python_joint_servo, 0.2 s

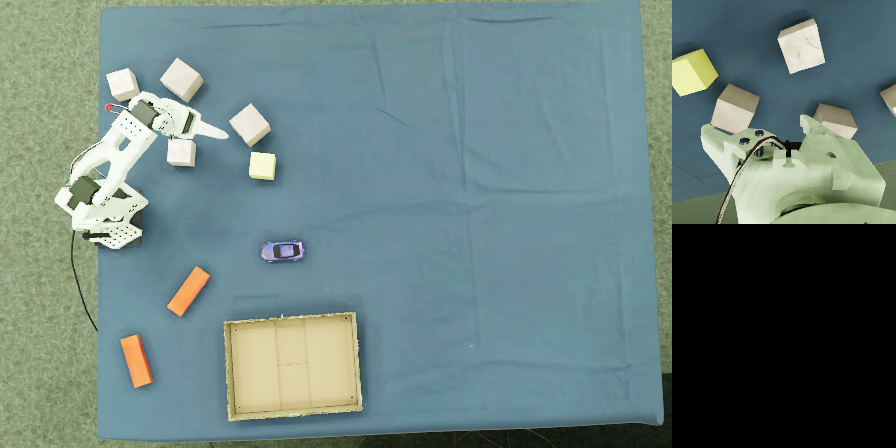R joints -51 -16 15 77 -72, 132 150 98, 15 19 -97, -91 41 -6, 77. Camera 343 -103 1113, 3 8 -100, 100 -2 2
arm.servo_j([-0.889, -0.286, 0.262, 1.347, -1.256])
arm.gripper.move(0.077)

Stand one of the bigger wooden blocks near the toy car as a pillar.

arm.servo_j([-1.075, 0.104, -0.244, 1.553, -1.552])
arm.gripper.move(0.076)
